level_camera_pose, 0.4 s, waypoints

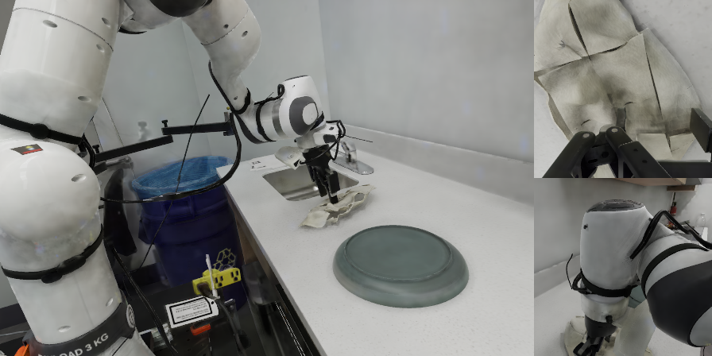R 118 370 858, 14 99 5, -30 0 95, 62. Camera 404, -5 31 95, 99 16 0
R530592465514599505470500595062

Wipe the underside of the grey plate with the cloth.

R523565462513599504470500595083
